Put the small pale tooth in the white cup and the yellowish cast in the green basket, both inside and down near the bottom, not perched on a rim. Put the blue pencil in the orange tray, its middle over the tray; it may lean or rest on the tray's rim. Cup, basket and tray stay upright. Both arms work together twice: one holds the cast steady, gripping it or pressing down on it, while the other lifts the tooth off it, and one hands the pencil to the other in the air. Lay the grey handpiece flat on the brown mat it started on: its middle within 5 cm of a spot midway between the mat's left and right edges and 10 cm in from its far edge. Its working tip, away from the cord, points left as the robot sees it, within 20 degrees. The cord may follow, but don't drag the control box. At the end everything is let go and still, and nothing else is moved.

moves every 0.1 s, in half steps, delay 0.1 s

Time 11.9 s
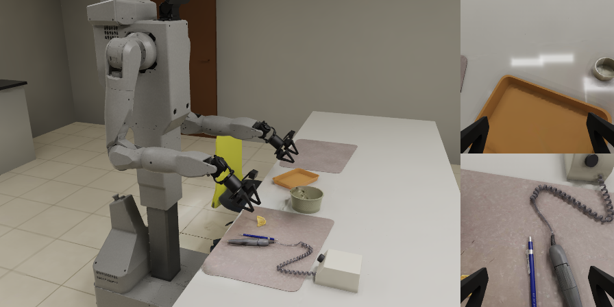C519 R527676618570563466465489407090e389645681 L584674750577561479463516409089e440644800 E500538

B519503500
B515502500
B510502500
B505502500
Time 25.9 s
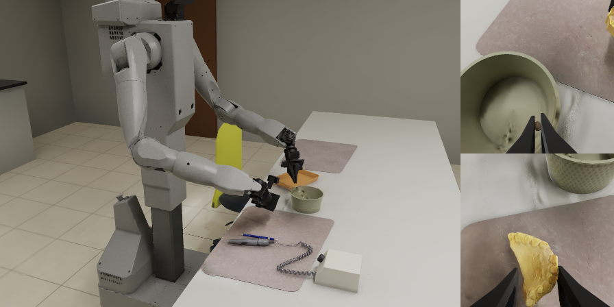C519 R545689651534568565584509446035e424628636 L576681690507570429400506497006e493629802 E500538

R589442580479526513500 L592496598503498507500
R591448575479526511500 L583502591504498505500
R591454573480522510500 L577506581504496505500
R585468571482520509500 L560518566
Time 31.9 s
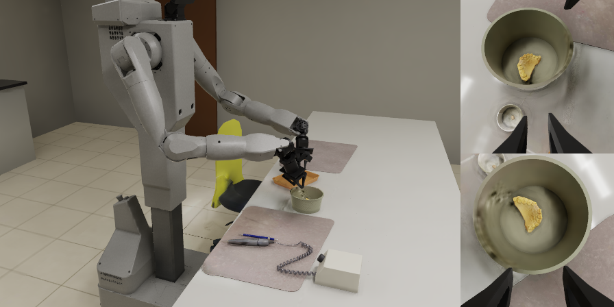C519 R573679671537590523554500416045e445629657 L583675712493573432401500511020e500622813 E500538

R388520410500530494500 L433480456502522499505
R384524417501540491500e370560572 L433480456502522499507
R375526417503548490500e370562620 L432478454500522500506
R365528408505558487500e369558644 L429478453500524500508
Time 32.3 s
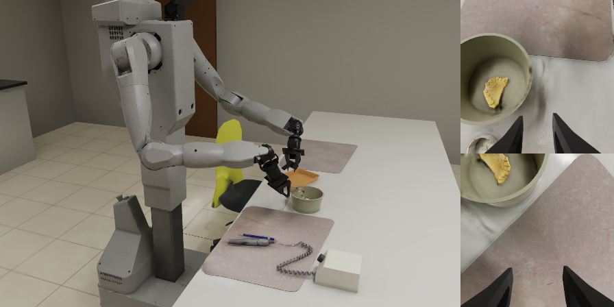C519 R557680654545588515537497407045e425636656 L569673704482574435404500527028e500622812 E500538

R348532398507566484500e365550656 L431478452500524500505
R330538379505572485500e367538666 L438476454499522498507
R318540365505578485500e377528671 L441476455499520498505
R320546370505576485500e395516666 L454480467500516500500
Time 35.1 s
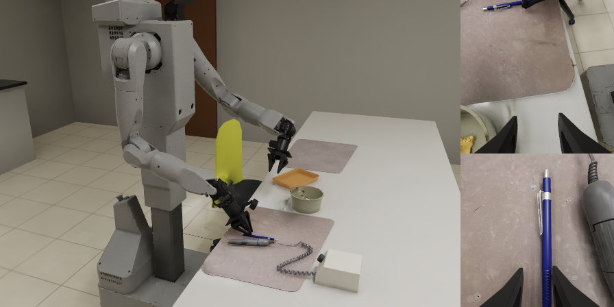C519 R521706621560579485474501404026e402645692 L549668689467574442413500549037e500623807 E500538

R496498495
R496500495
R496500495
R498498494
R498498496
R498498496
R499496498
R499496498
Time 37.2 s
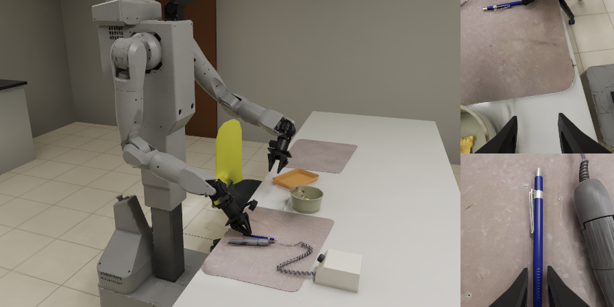C519 R520706619560579484473500404014e402645691 L549668689467574442413500549037e500623807 E500538

R501498502500500500494
R501498502500500500495
R501496502500500500495
R501496502500500500495
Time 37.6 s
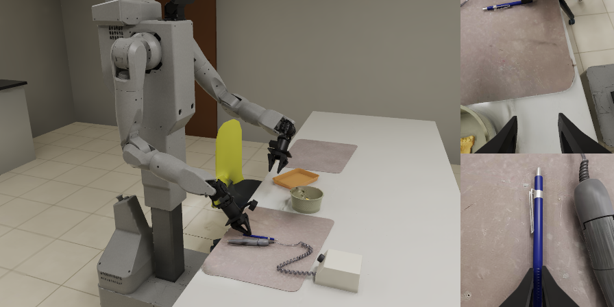C519 R520706619560579484473500404008e402645691 L549668689467574442413500549037e500623807 E500538

R500498500500500500505
R505468511500494500500
R507440521500490500500
R516430539500476500500
R516438545497466499500e460496441
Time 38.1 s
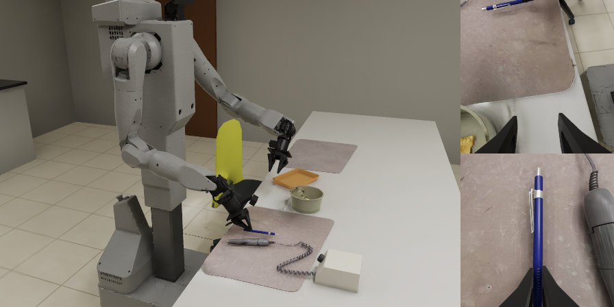C519 R521701623560579488479501402008e399645689 L549668689467574442413500549037e500623807 E500538

R517452551497454499500e461494415
R516462556498446501500
R519466557496442502500
R524462557496440500500
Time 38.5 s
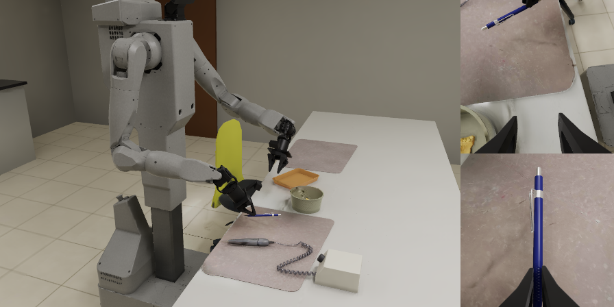C519 R526692638561579510514502401008e394644675 L549668689467574442413500549037e500623807 E500538

R527460556495440498500
R526462554495442498500
R528462558497442499500
R531460559497442499500
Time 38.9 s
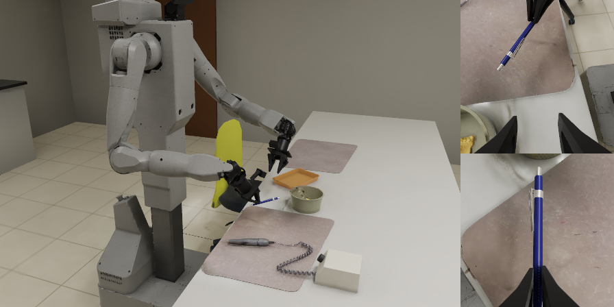C519 R530686654551578535555502416008e397640658 L549668689467574442413500549037e500623807 E500538

R532460556497444499500
R533460554497446497500
R526468537497460497500
R519476520497476499500
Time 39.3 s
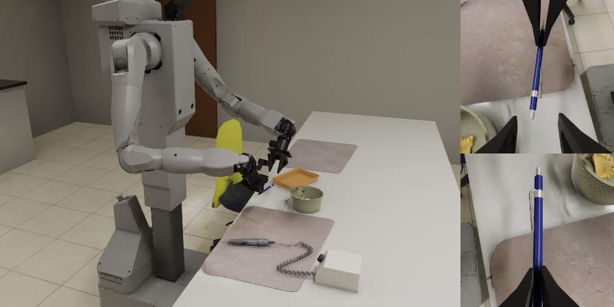C519 R535681668534578552583501444008e408637647 L549668689467574442413500549037e500623807 E500538

R509488505500490500500
R502496499
hold
hold
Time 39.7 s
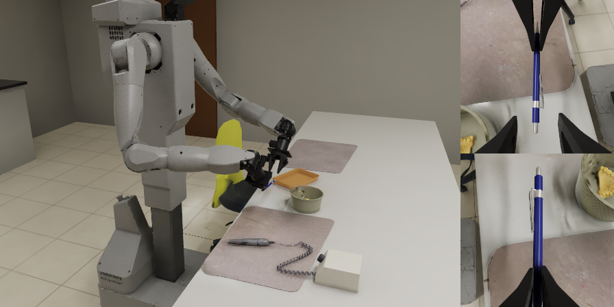C519 R537678669531578554587500451008e412635645 L549668689467574442413500549037e500623807 E500538

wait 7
L493518488
L486538477
L483548470500500500495
L475544465498502501495
L478536468500502500494
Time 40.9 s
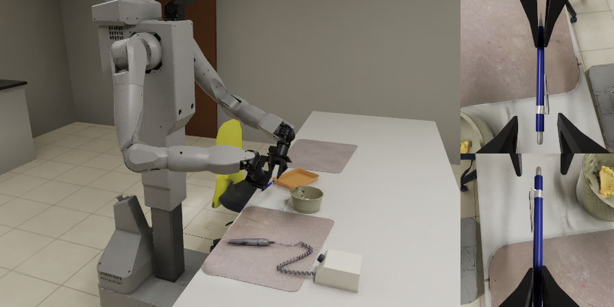C519 R537678669531579554587500451008e412635645 L548675686468575442412500548035e499625804 E500538

L483530475
L493514483500500500491
L497502493498500501491
L499498498497500499491
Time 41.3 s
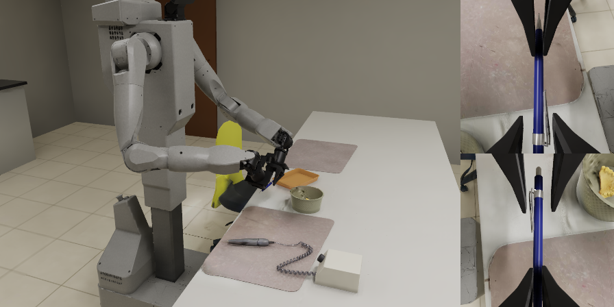C519 R537678669531578554587500451008e412635645 L545680682467575442413499549024e498626800 E500538

L499498498499500498491
L497498499500500500491
L501496497500500500493
L501496497500500500494
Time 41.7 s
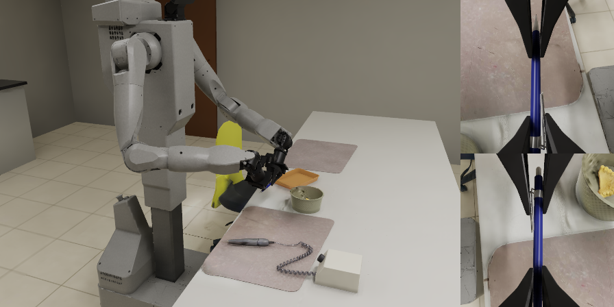C519 R537679669531579554587500450008e412635645 L544681682467574442413499549013e497627800 E500538

L502496499500500500495
L500498500500500500495
L500498500500500500505
hold
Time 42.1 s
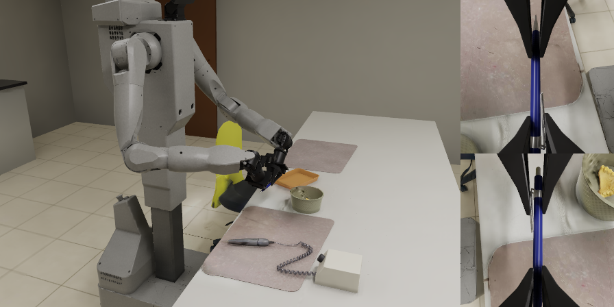C519 R537679669531579554587500451008e412635645 L544681682467574442413499549013e497627800 E500538

hold
hold
R500498500500500500523
R500498500500500500523
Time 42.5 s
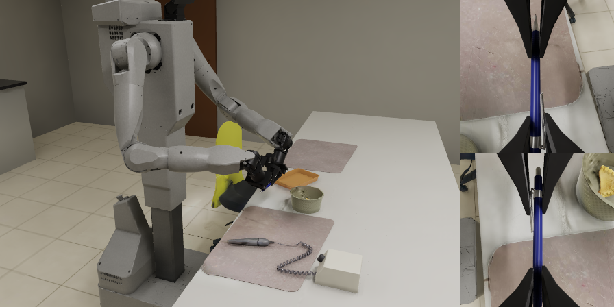C519 R537679669530579554587500451012e412635645 L544681682467574442413499549013e497627800 E500538

R502498499497500499514
R502498499 L498496501
R501496497 L498496501
R502496495 L498496501
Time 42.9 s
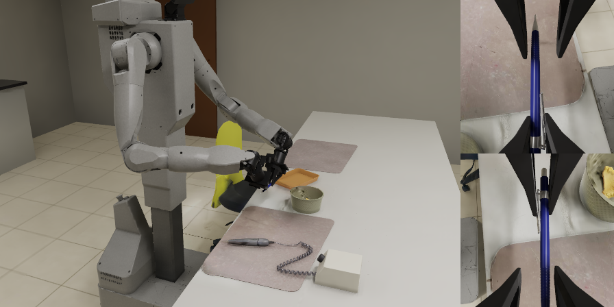C519 R537679670530579554587501451029e412635645 L545681682467575442413500549013e497627800 E500538

R502496495 L500496500
R493482477497494497500 L506496508
R483468457496486495500 L509496516
R479472437489472489500 L521496537
R484482424484464483500 L534496555
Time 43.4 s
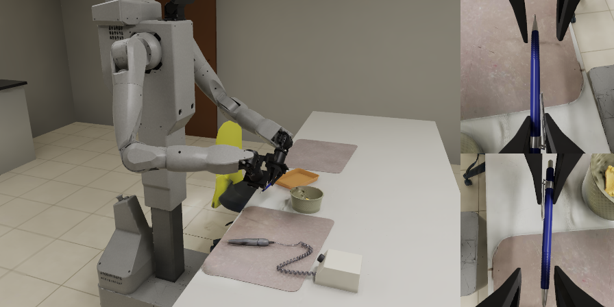C519 R534677666528579555591497459029e411633641 L545681683467574442413500550013e498626801 E500538

R484496418481454480507 L546498581502496499500
R482508419478446479507 L551500592502494499500
R480512415476444479507 L551506602502492499500
R482508414478446479500 L552506606502490499500
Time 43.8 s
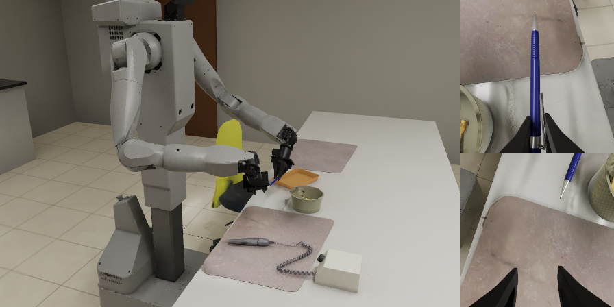C519 R531677651521582553597478494036e411627630 L554680698469575441412500547013e499624809 E500538

R484506414478446477505 L554506610504488500500
R484508414478446477500 L554504610504488500500
R483510416478444479505 L554502612504488500500
R483508416478444479500 L554504612504486500500
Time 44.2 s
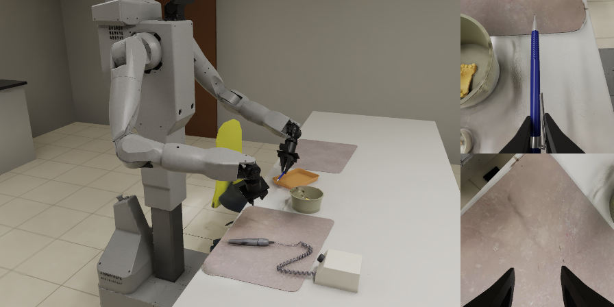C519 R527680635515587548586465538042e411620621 L565681718474576440409500541013e498620820 E500538

R484508418478446477505e498438436 L554506612504486498500
R484508418478446477500e512346365 L554506612502486499500
R478504403476442478505e535290343 L551508609503488501500
R480496378472430468500e546276354 L550510605504488500500
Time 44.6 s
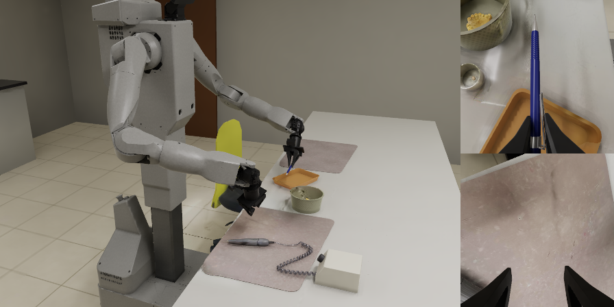C519 R524684627512590542564461566047e412611611 L576682739480577439405500532013e498617830 E500538

R472500354468416464505e546276364 L543514588502490499500
R454510331463402461500e534288378 L537520575502492499500
R438520318461398464500e526306394 L529534560
R426526310462394466500e518328408 L523538545
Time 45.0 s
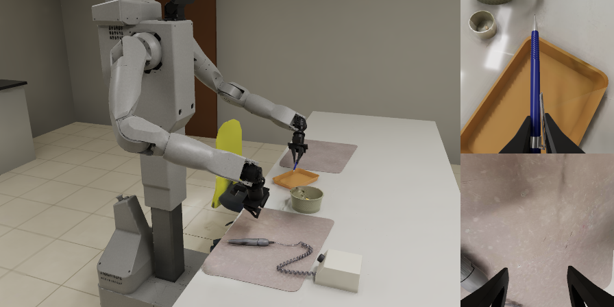C519 R529684623517592536548460578052e417599602 L585686758484578440404500526013e499614834 E500538

R422520327468406474500e511350422 L512522519
R423510348473420483500e505374438 L506502498
R428500372481434491500e501396450 L503492490
R439494398485450495500e497420462 L501494493
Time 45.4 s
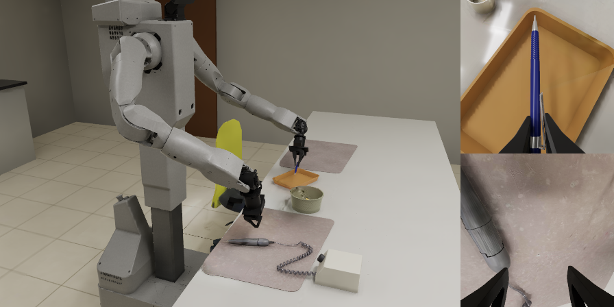C519 R526688611519593530522466591052e419588596 L587691763484579440403500525013e499614832 E500538

R457488427491468499500e496444476 L498496496
R484482455496488500500e499468487 L498496496
R508482484 L498496496
R510492503 L499496498
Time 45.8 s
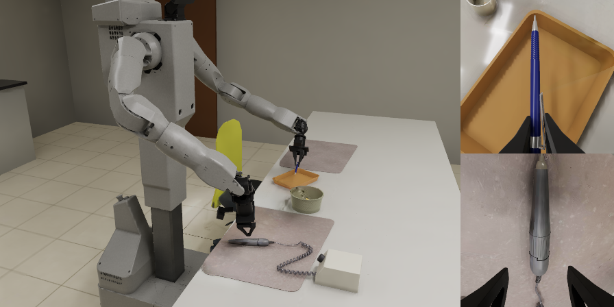C519 R518688598514595528506471596052e418579591 L587690762484579440403500526013e499614832 E500538

R506496508
R503498507
R502498506
R502498504
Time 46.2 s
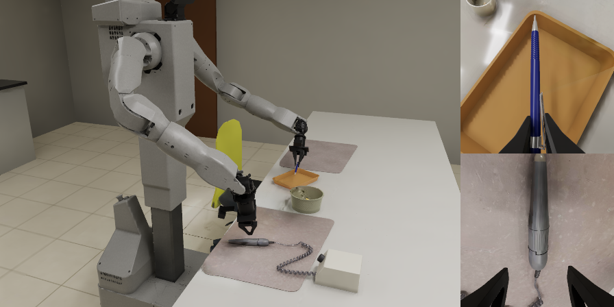C519 R519688598515595528505471595052e419579591 L587690762484579440403500526013e499614832 E500538

R501496502
hold
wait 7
R504508500 L502524499
R510518503500502500500 L504550500
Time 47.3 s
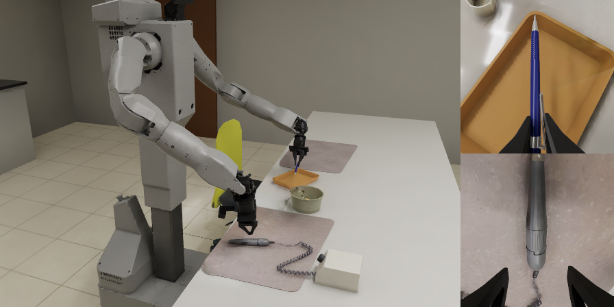C519 R519688599515595529505470595052e419579592 L587691762484578440403500526013e500614831 E500538

R518542512498504501500 L501562497
R520560518 L500558496
R519566520500502500500 L503544497500502500500
R518562523 L507534497
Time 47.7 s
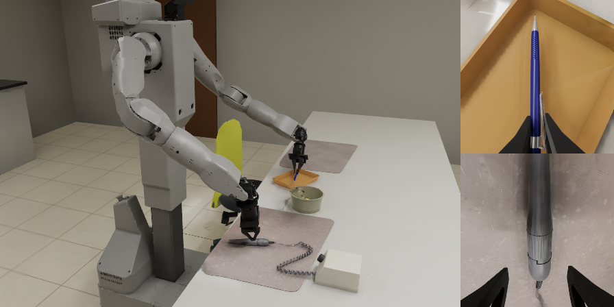C519 R523696600516595528507471595052e424584595 L586703762483578440404499527013e501617825 E500538

R509550518 L507514497
R505542513e514532524 L506500498
R503522507e506520515 L502496499500500500514
R497510503 L503496501500500500511
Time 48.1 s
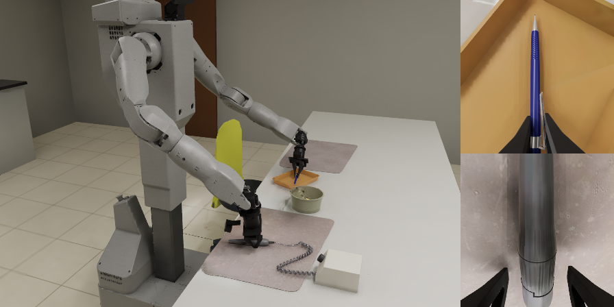C519 R525705603516595528507471595052e428590599 L587706762483578440404499527015e502618821 E500538

L503496503500500500507
L503496501
hold
hold
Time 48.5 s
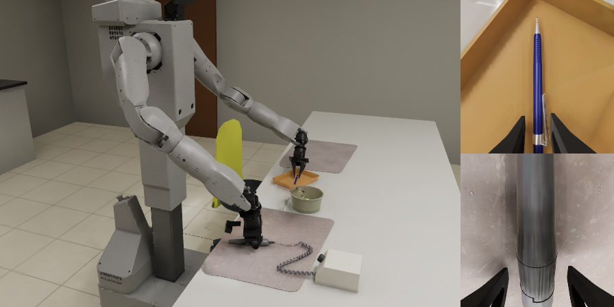C519 R525706604516595528507471595052e428591600 L588706762483578440404500527023e502617822 E500538

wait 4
R500498500500502500494 L501466508
R500498500500502500494 L504434516
R500498500500500500488 L510412524
R500496500500500500488 L514412540
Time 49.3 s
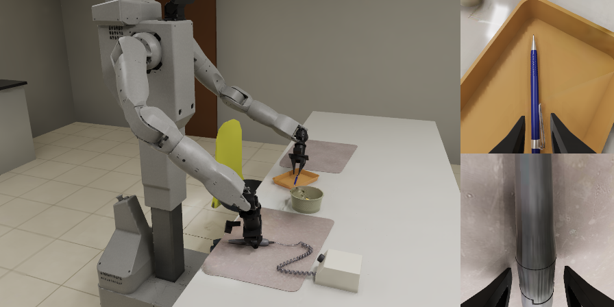C519 R525706604516595528508470595044e428591600 L587698760481577439404499529023e501616825 E500538

R502496499500500500488 L510416541
R502496499500500500488 L504420535
R502496499500500500488 L501442523
R501496502500500500488 L501460517
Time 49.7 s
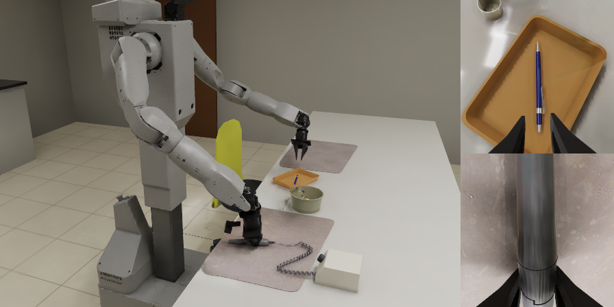C519 R525706604516595528508471595029e428591600 L590681767483578439404500528023e501611835 E500538

R504472498500506500494 L499480507
R506448500500510500494 L494496507
R516446496502524499494 L497500503
R525452483501536497504 L496500502
